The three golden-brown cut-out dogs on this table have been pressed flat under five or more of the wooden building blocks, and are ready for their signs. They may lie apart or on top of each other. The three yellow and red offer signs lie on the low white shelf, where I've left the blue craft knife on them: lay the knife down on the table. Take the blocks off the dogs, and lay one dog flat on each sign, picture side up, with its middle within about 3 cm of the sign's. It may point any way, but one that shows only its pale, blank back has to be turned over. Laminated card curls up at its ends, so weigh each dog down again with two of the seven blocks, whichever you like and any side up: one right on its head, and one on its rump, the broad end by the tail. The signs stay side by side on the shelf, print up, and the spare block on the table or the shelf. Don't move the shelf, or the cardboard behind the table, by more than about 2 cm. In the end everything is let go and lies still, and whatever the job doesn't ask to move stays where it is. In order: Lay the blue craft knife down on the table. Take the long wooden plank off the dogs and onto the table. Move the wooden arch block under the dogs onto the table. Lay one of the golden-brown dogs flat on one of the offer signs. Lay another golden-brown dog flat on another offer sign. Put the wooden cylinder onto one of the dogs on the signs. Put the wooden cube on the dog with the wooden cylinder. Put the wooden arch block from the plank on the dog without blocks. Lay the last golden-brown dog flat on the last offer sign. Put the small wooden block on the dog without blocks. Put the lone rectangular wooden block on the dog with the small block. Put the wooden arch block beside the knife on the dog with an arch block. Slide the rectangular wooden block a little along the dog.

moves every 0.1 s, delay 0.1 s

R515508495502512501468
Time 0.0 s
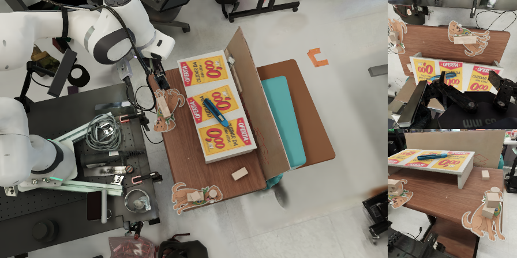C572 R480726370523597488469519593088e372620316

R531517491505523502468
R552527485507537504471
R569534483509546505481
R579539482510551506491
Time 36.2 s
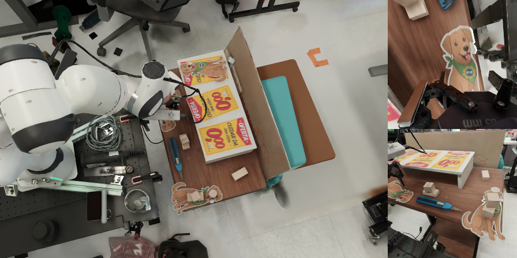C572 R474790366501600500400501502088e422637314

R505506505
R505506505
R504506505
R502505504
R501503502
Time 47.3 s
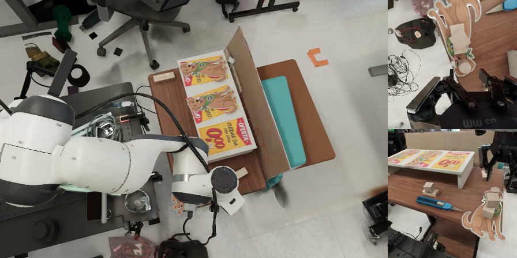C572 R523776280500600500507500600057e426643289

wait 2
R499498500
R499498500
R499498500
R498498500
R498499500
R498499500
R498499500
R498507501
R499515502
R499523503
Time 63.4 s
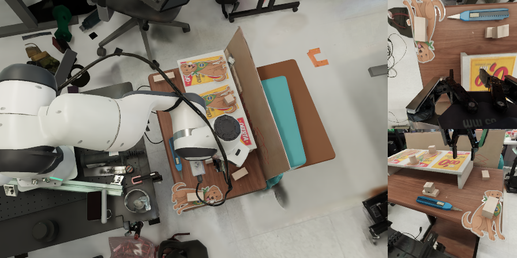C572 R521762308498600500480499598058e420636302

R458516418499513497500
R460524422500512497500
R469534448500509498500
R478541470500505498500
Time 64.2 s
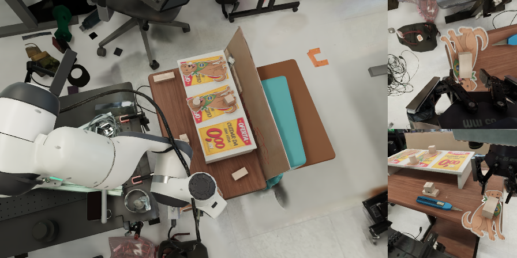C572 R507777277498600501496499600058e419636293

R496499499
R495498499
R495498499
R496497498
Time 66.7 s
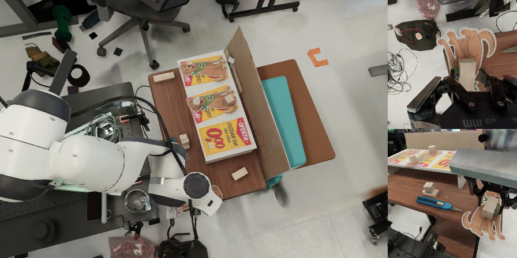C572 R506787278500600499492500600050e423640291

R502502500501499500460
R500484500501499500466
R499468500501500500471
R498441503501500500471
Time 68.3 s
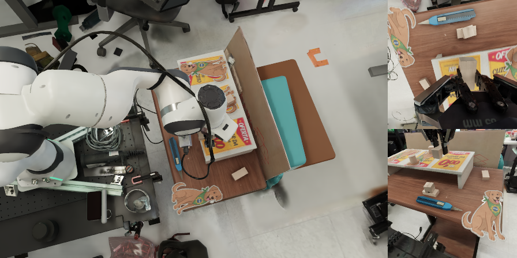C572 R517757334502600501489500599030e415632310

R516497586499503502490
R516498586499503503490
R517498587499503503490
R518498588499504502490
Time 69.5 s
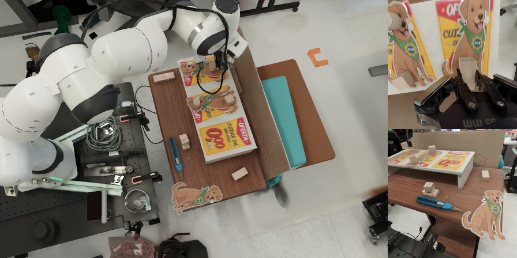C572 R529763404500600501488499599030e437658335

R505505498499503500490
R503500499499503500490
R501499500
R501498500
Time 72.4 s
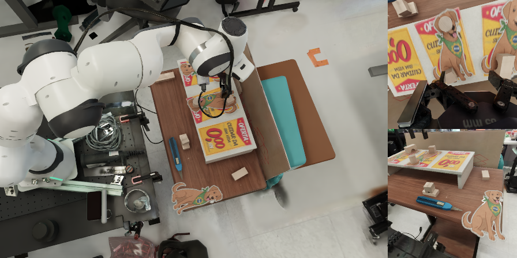C572 R530755373500600497495503600088e431646323

R464509401
R465507401
R467506401503500499500
R468506402503500498500
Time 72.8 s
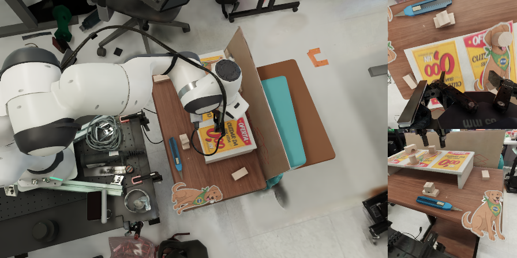C572 R524759343498600498495502600088e424638312

R470506403503500498500
R471506404502500498500
R472506405502500498500
R473507406502500497500
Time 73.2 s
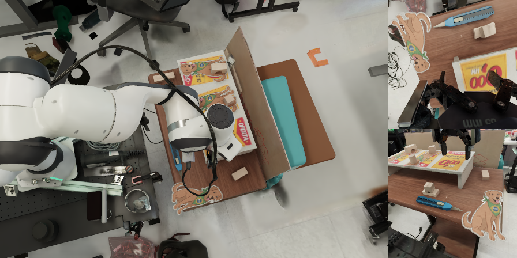C572 R518762313497600498497502600088e418634304

R474508407503500497500
R477527420503500497500
R480545433503499497500
R486557461502499497500
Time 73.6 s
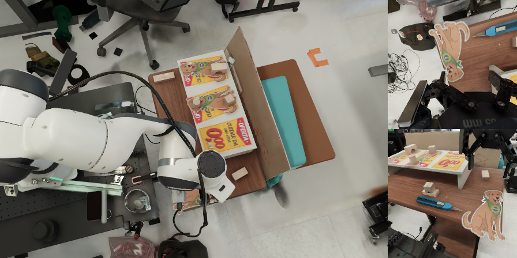C572 R510768281498600498499502600088e417635297

R493563483502498498500
R497546496502498498500
R500527500501498498500
R502509497500498497500
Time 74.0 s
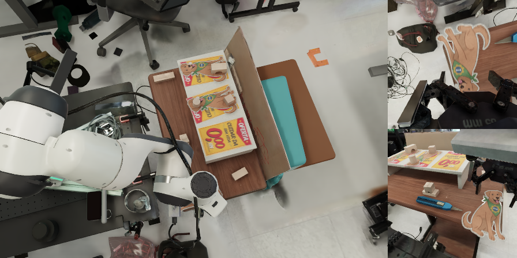C572 R508782278497600500499500600088e422639293

R503499495500498497500
R503497495500498497500
R502498495500498497500
R500498496
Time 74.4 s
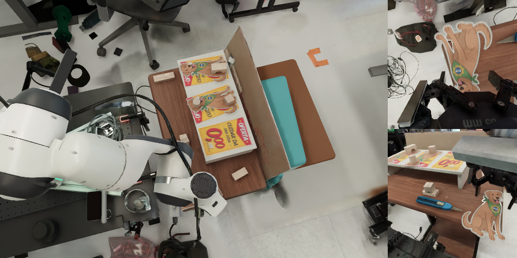C572 R509784278498600500498500600088e424640292

R498499497
R496500498
R496500500
R496500501
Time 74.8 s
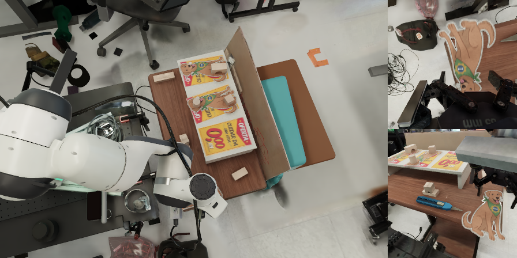C572 R509784277500600500497500600088e424640292

R497499502
R497498501
R498498501
R499498500
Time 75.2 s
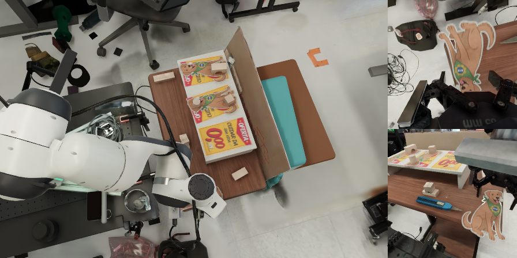C572 R509784277500600500497500600088e423640292

hold
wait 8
R501510502
R501520503
R501523503
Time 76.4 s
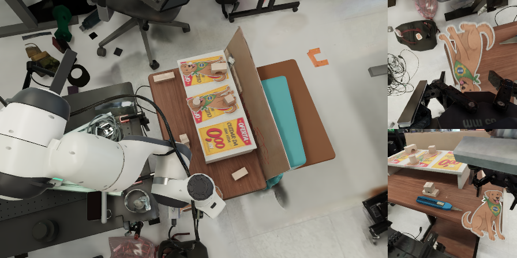C572 R508784277500600500497500600088e423640292

R502524502
R503519501
R504514499
R505509498
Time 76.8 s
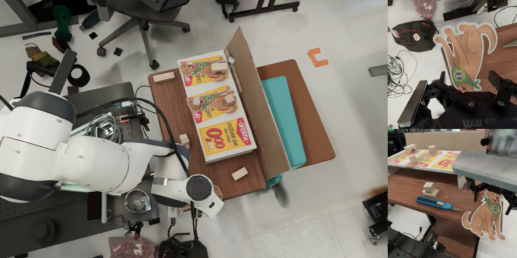C572 R507789278500600501497499600088e425642291

R505506498
R506505497
R505505497
R505505497
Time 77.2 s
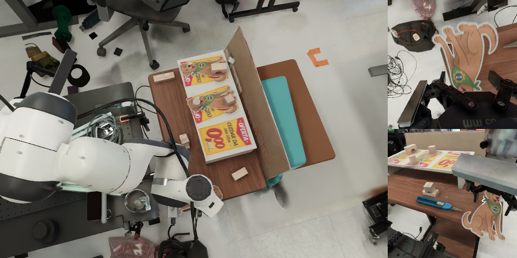C572 R507790278500600501497499600088e426643291

R505504497
R504503497
R503502498
hold
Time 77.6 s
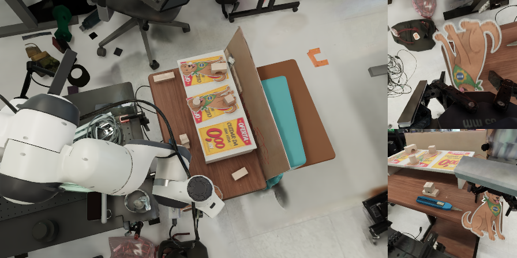C572 R508791278500600501497499600088e427644290

hold
hold
hold
hold
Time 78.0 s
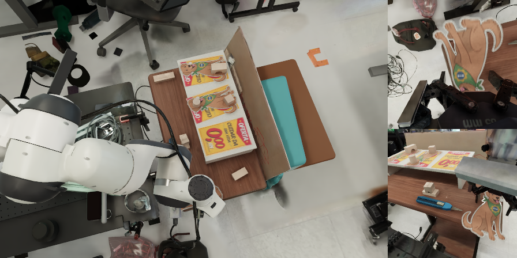C572 R509791278500600500497500600088e427644291

R498499500
R498499500
R498499500
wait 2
R498499500500501500460
R499499500500501500460
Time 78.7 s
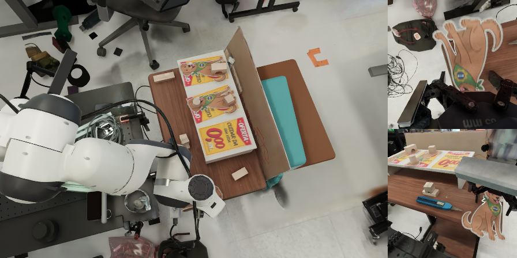C572 R509791277500600500497500600087e427644291

R499499500500500500462
R499499500500500500473
R498501502500500501483
R497502503500500501487
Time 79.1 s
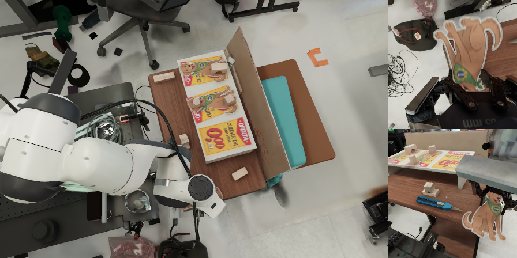C572 R509790277501600500498500600061e427644291

R497501502500500501487
R497501502500500501487
R497501501
R497501501
R497501501
R497501501
R497501501
R498501501
R498501501
R498501500
R498501500
R498501500
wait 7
R500486500
R500470499
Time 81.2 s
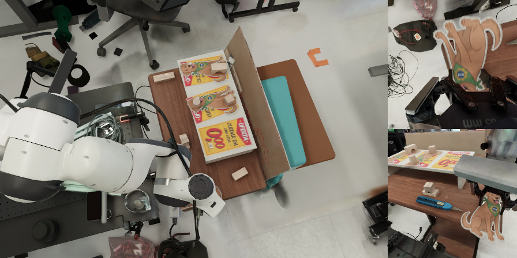C572 R508790278500600500498500600061e426643291

R502443501
R507417502
R519411523501501497490
R528416542501501496490
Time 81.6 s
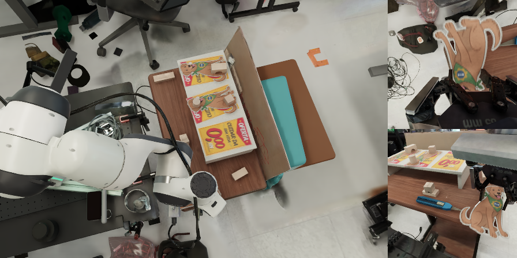C572 R507780278497600499498501600061e422639294

R538442564501501496490
R547466577502502497490
R553484583502503497490
R557493582502504498490
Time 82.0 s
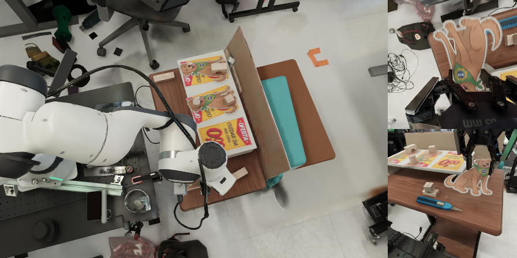C572 R514763296498600498499502600061e416633301

R561497579502504498490
R563498576501503498490
R558504561501502498490
R551509548501502498490
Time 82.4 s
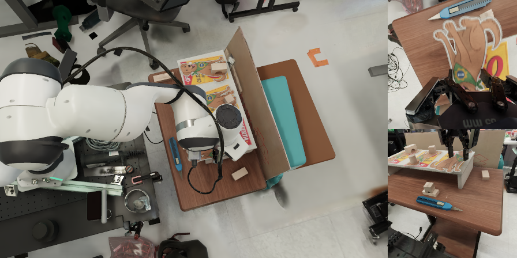C572 R525763320498600499502501600061e424638307

R540512527501502498490
R531511512502501497490
R525507503502501497490
R523502500501501497490
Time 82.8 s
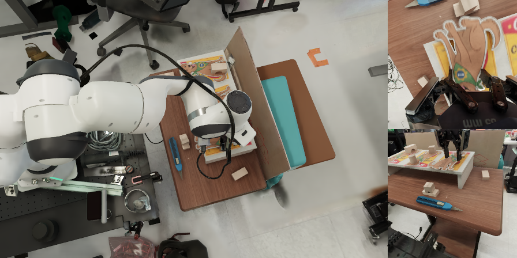C572 R531769330497600499503501600061e431645310

R522498500501500496490
R521499500501500496490
R520499500501500496490
R520499500501500496490
R520499500501500496490
R520499500501500496490
R520499500501500496490
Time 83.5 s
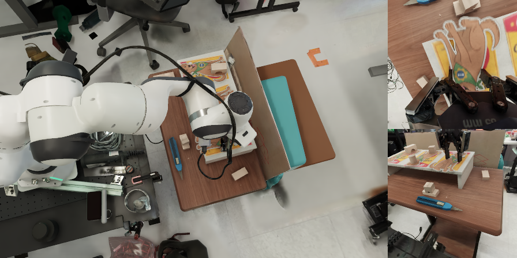C572 R532770330497600499503501600061e432646310

R518499501502501497490
R513499500
R508499500
R503499501
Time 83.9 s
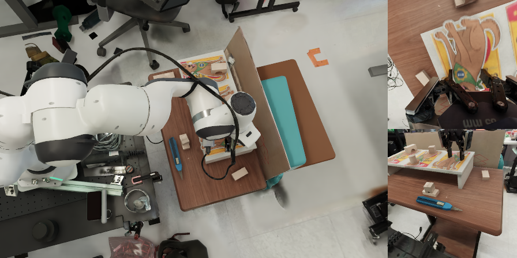C572 R536770329499600499504501600061e434647310

hold
R498499502
R498499502
R498499502
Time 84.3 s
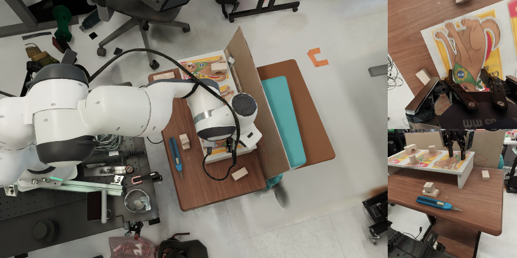C572 R537770329500600500504500600061e434648309

R498499502
R498499502
R498499502
R498499501
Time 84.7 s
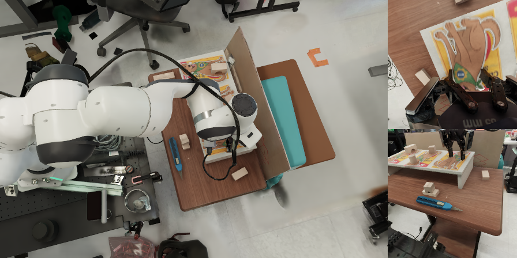C572 R537770329500600500504500600061e434648309

R498499500
R498499500
R498499500
R498499500500500500519
R498499500500500500519
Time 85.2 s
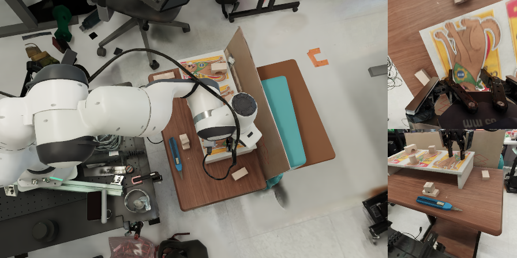C572 R537770330500600500504500600061e434648309

R498498500500500500519
R498497500500500500510
R492486500500499500478
R485475500500499500478
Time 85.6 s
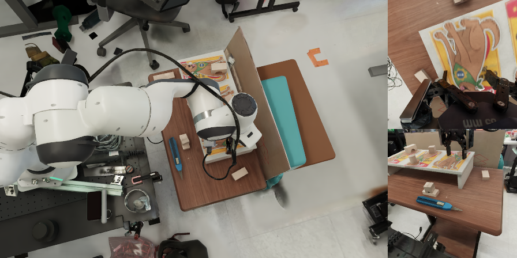C572 R537770330500600500504500600079e434647309

R458471501499489500480
R433470501499479500491
R411474501499471500500
R400478499499467499500
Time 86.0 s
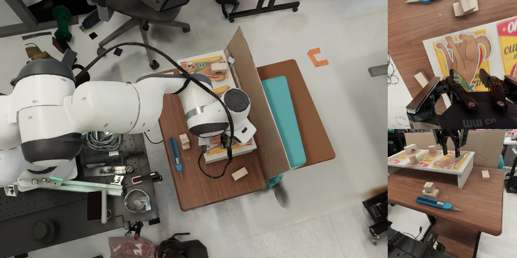C572 R529765332499600501493499600058e427641309

R402496496499470499500
R408513495498473499500
R434529493498482498500
R460538494499489498500
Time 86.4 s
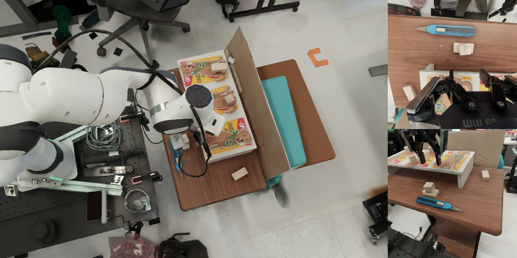C572 R503765334498600501466499594058e412630310

R483527494499494498500
R497514494499496498500
R504504494499497498500
R507500494499497498500
